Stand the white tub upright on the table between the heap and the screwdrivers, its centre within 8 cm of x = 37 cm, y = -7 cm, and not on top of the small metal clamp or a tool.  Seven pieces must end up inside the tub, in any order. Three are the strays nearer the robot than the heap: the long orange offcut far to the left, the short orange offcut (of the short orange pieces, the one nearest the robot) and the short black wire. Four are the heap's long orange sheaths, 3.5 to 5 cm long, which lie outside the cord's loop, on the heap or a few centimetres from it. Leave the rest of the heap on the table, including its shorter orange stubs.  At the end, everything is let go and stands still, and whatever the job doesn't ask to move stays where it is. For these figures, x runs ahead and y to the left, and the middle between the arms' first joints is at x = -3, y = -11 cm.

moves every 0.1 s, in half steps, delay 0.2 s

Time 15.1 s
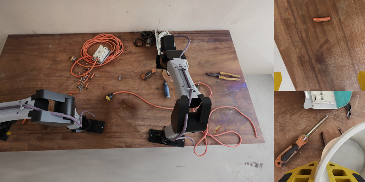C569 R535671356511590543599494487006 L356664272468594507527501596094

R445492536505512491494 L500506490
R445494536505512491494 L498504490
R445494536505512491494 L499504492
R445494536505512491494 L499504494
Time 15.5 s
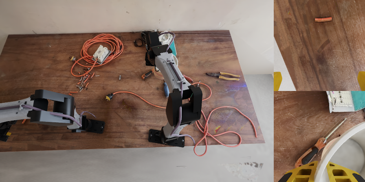C569 R521671361511590543599494487006 L356664271468594507526502596094

R443492536505512491494 L501502496
R444492538506510491494
R442492539507510493494
R444494538506510491494
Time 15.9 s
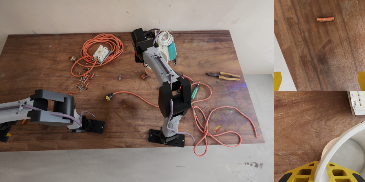C569 R508671366512590542599494486006 L356665270468594506525502597094

R442494539506510491494
R442498539506510491494
R442500541507510493494
R448514540507510493494
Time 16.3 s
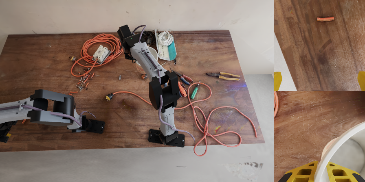C569 R495671370512590541599493486006 L356665270468594506525502597094

R452524537509510492494
R478520524506508491494
R489526520506508489494
R496526521506508491494
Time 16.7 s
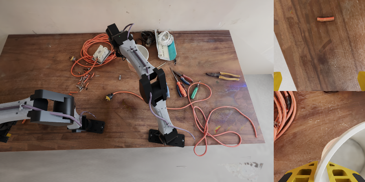C569 R483675374512590542599494485006 L356665270468594506525502597094

R500522520506508491494
R499526516506506491494
R501524516506504491494
R505522515506504491494
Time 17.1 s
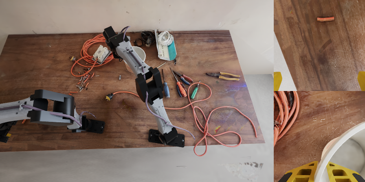C569 R481680375513590541598494483006 L356665270468594506525502597094

R510522512504504489494
R514526510504504487494
R514528508504504487494
R515530505502504487494
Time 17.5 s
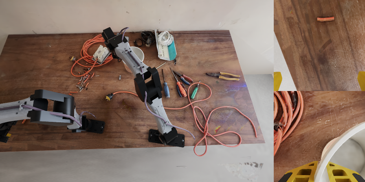C569 R479681377511590543599495483006 L356665270468594506525502597094

R518532501500506486494
R519532503500506488494
R517534503502504487494
R517530503500504488494
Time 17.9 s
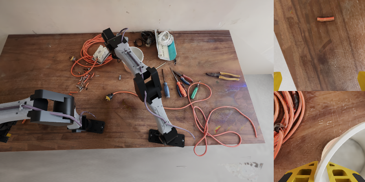C569 R478682377511589544598496483006 L356665270468594506525502597094

R520524498500504486494
R520518500500504486494
R520518500500504486494
R520516500502504487494
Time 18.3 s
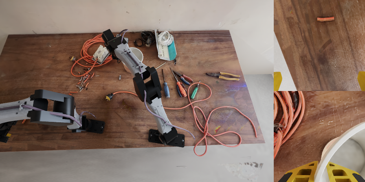C569 R478684378511589544598496483006 L356665270468594506525502597094

R519514503502504487494
R516514501500504490494
R513508502501502492494
R508506501
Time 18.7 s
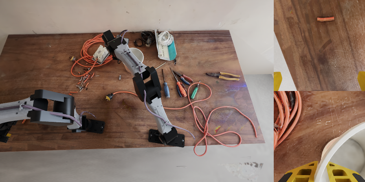C569 R479685378515589544598492482006 L356665270468594506525502597094

R504504499
R502504498
R502504498
R500504498
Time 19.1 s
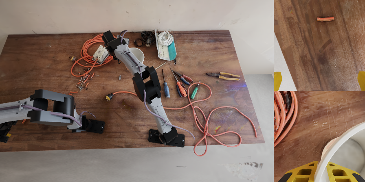C569 R480686378517588544598490481006 L356665270468594506525502597094

R500504498
R500504498
R500504498
R500504498
hold
R500504498
R500504498
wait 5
R500504498498500500528 L491506504498510498500
R500504498500500500528 L483514509495520497500
R500502500500500502518 L472522515493534495490
R497490505 L463526519491546494490
